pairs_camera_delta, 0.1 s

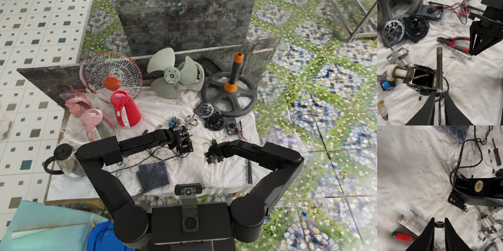R 105 173 1340, -66 28 70, -50 -86 -12, 12. L -40 74 1233, 57 9 82, 40 84 -37, 11. Camera 1385, -1 -49 -87

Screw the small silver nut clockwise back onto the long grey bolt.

R: position x=+10 y=-20 z=-17 rotation rx=+7.7 ry=-4.0 rz=+3.2 grip=-12 | L: position x=+0 y=+0 z=+0 rotation rx=+0.0 ry=-0.1 rz=+0.0 grip=-11
